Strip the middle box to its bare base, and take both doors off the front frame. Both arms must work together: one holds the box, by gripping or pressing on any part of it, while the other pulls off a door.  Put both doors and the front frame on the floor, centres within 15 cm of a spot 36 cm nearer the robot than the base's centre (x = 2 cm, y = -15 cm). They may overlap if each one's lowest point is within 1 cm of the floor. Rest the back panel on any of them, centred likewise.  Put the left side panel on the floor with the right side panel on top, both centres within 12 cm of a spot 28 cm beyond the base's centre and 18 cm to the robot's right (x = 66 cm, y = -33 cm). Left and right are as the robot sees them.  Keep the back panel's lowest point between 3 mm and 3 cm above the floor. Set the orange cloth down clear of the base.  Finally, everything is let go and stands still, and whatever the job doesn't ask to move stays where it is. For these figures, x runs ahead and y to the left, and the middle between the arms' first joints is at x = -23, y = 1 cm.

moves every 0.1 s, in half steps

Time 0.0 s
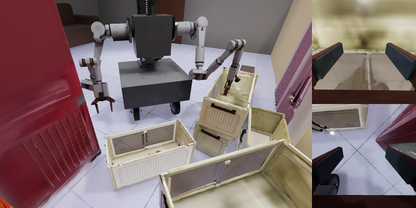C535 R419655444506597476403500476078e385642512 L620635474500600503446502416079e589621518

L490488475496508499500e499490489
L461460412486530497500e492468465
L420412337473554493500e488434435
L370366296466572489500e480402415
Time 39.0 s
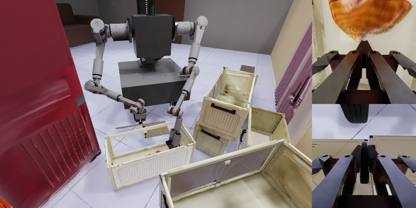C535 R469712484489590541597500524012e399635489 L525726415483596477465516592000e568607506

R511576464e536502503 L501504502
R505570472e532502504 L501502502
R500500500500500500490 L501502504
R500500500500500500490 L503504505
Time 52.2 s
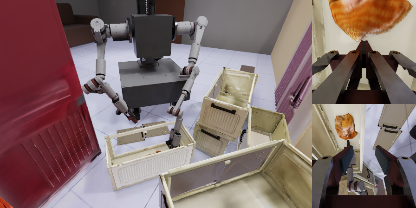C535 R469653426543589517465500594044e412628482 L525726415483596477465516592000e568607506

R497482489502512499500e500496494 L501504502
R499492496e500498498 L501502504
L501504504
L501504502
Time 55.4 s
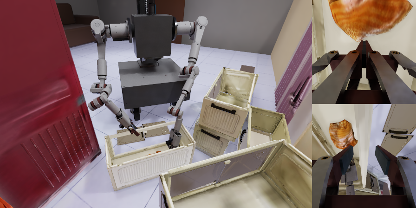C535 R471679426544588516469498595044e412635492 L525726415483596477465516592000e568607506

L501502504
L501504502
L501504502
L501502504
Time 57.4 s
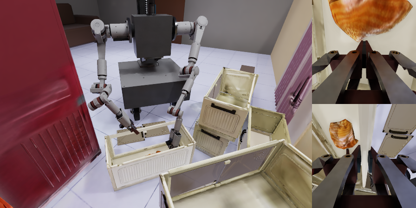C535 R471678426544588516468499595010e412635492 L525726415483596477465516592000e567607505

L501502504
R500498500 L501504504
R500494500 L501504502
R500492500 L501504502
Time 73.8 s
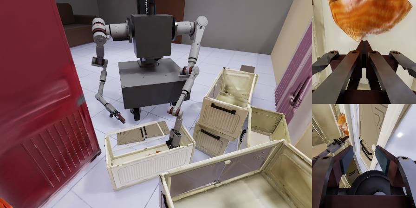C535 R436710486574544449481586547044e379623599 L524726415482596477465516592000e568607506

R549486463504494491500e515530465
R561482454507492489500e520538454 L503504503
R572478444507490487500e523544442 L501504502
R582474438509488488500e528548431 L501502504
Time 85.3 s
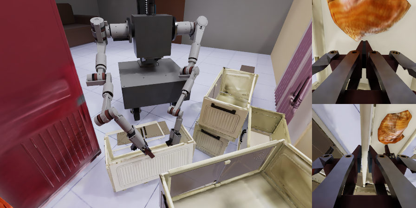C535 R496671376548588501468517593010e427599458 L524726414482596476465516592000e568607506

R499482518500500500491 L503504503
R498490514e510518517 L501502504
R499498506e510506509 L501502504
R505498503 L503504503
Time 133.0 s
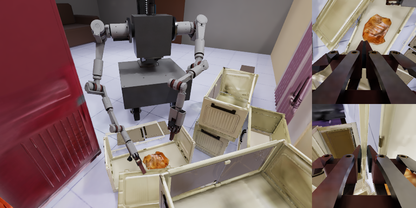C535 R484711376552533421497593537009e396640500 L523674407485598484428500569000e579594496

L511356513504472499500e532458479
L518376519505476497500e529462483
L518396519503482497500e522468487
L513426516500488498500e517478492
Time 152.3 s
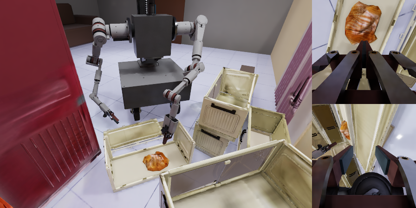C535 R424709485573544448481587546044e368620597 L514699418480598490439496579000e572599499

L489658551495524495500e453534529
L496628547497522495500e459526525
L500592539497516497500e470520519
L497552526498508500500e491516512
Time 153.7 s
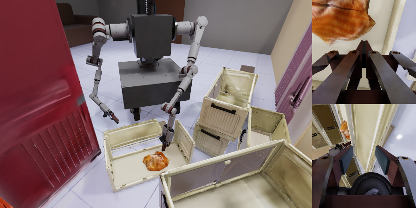C535 R424709485573544448481587546044e368620597 L513725427482598490452500588000e564605505

L503504503e495514513
L501506502e490514514
L497506505
L499504504
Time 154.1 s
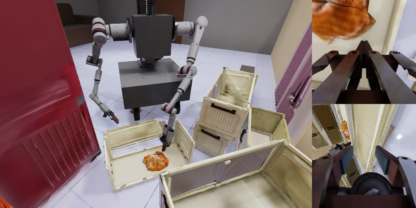C535 R424709485573544448481587546044e368620597 L514726428482598490452500588000e564607507

L501504502
hold
L501504502
L501504502
L501504502
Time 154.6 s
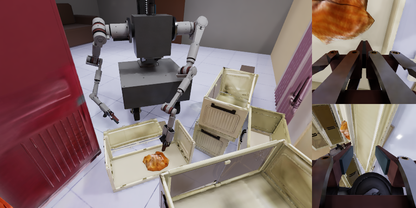C535 R424709485573544448481587546044e368621597 L514726428482598490452500588000e564608507

L501504502
L501504502
L501504502
L501504502
L501504502
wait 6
R505500495e503504497
R522496479496496501500e508516485
R546492456492492500500e514530469
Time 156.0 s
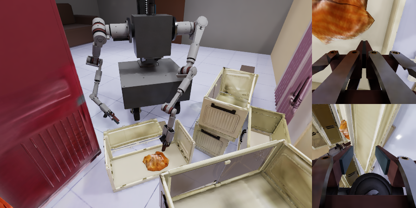C535 R426709483574544449480587545044e369623594 L514727428482598490452500588000e564608507

R570484429488488499500e523546450
R589476409484486500500e532556432
R604466390481484501500e538562417
R620452376477480500500e545566398
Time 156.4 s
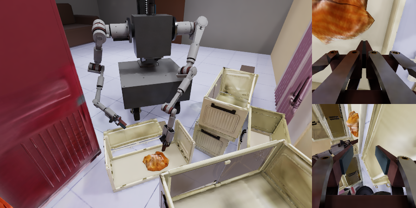C535 R446703463579538453475591531044e375634579 L514727428482598490452500588000e564608507

R628436361472480503500e551564381
R634420353469480507500e556558368
R638402347466478510500e562548353
R635382340464480512500e568536340
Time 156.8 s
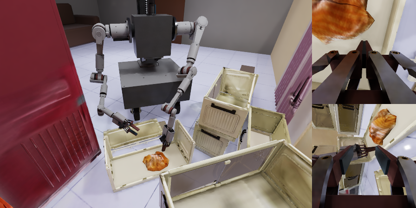C535 R473687433584534458465594506044e387645551 L514727428482598490452500588000e564608507

R632364339462482513500e569520334
R627346342459484516500e570502330
R619330349458488518500e570484330
R609316356456492518500e567466333
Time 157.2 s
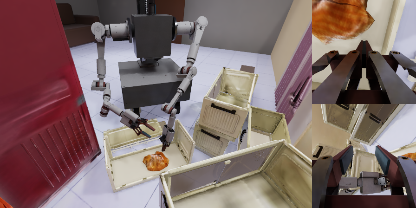C535 R499655400584533457454585475044e401644517 L514727428482598490452500588000e564608507

R598304366456494518500e565452341
R586298380456498518500e563438351
R574294395456502518500e557428366
R561298412459504516500e553422379
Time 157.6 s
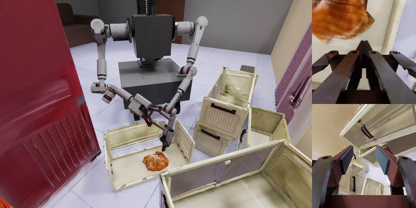C535 R516614376580529447443566451044e414632487 L514727428482598490452500588000e564608507

R550304426461504515500e547420394
R539320442466506512500e541422411
R530342456471506509500e532428430
R522370470476506506500e526440447
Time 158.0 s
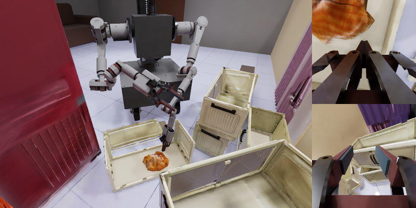C535 R523579364575523437436548441044e421617470 L514727428482598490452500588000e564608507

R515404481483504504500e518456463
R508444492491502504500e512472478
R503478497e504488491
R502496500
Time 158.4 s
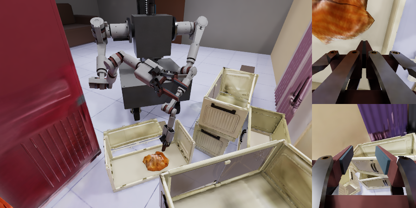C535 R524569362573520435434543439044e424612466 L514727428482598490452500588000e564608507

hold
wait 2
R520518509506498501500e506498500
R573566537516490508500e523492500
R629630576532484520500e546482499
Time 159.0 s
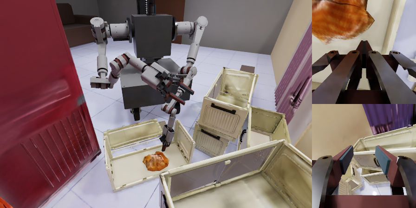C535 R531576366574526438434545440044e425611466 L514727428482598490452500588000e564608507

R661686615543482534500e566474500
R658718643546484545500e578466503
R620734654544490554500e583460507
R566728647538500561500e584458511
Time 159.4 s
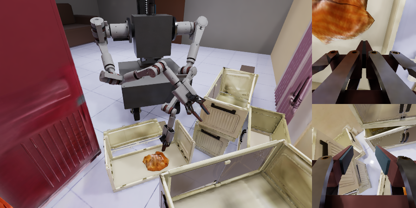C535 R562628398560571464423540451044e442603467 L514727428482598490452500588000e564608507

R513706621529510563500e581456514
R471666583516516560500e573458514
R448618551505518553500e560462515
R446574526500518541500e546470514
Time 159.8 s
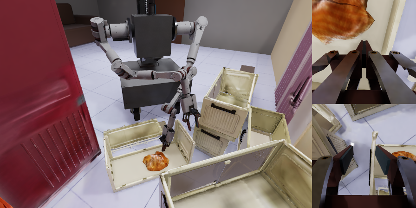C535 R556658413525592469408513464044e455596469 L514727428482598490452500588000e564608507

R465536508498512524500e529480509
R487512501498504508500e510494502
hold
hold
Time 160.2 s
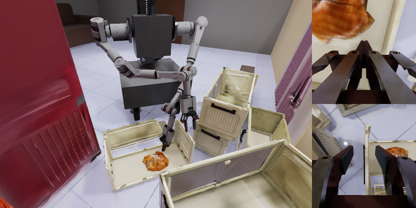C535 R552663414514593467405503468044e459594471 L514727428482598490452500588000e564608507

hold
hold
R501530496e504508509
R501588490500498500500e510526527
R494602492e511530532
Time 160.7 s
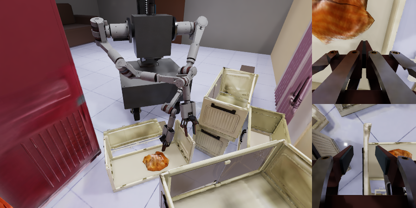C535 R552673412514593466405503468044e460596473 L514727428482598490452500588000e564608507

R495556505e506516518
R499512504
hold
hold
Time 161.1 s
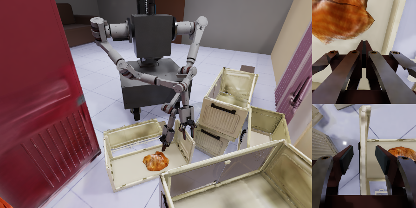C535 R551678413513594467405502468044e460598475 L514727428482598490452500588000e564608507

hold
hold
R500500500500498500460
R500500500500498500460
R500500500500500500468
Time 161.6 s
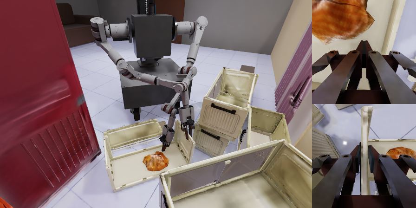C535 R551678413514594467406502467012e460598475 L514727428482598490452500588000e564608507

R500500500500500500487
R500500500500500500490
R500500500500500500490
R500500500500502500490
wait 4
R500498500
R500494500
R500492500
R500492500
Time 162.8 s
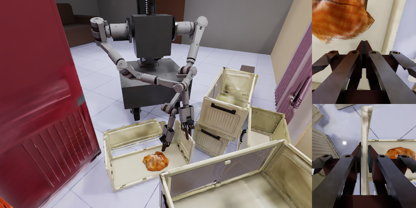C535 R551678413513594467406502467011e460598475 L513726428482598489452501588000e564608507

R500492500e505508512
R500492500e505508512
R505492505
R502492500
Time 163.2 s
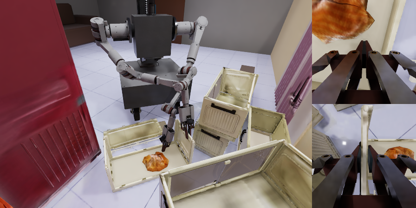C535 R551676413513594467405502468010e460599476 L513726428481598489452501588000e564608507

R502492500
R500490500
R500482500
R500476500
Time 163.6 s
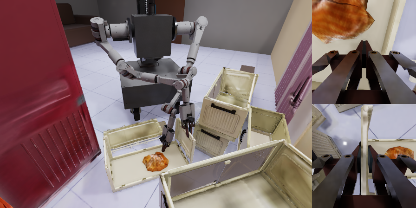C535 R551673413513593467405503469010e461598476 L513726428481598489452501588000e564608507

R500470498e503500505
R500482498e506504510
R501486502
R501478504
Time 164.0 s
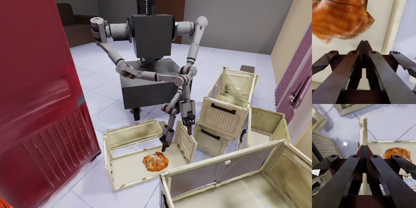C535 R551668412514593467405503469000e461598476 L513726428481598489452501588000e564608507

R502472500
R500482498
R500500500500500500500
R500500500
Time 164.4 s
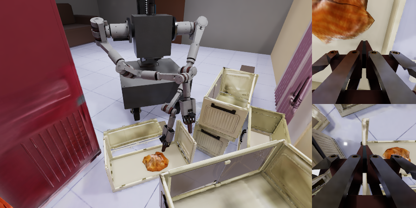C535 R552665413514593467405503469000e461597475 L513726428481598489452501588000e564608507

hold
hold
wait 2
R500500500500498500536
R500500500500500500536
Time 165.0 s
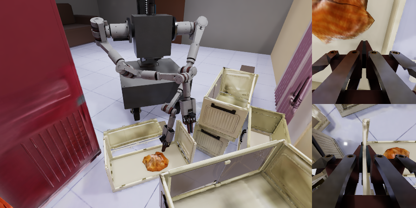C535 R552665413514593467405503469006e461597475 L513726428481598489452501588000e564608507

R500500500500500500529
R500500500500498500510
hold
hold
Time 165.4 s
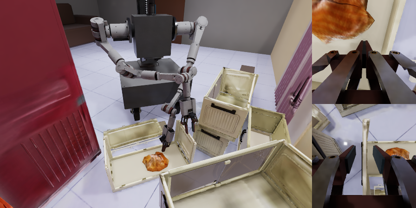C535 R552665413514593467405503468035e461597475 L513726428481598489452501588000e564608507

hold
R500500498500498500500
R501502496500494502500
R501510496
R503514497
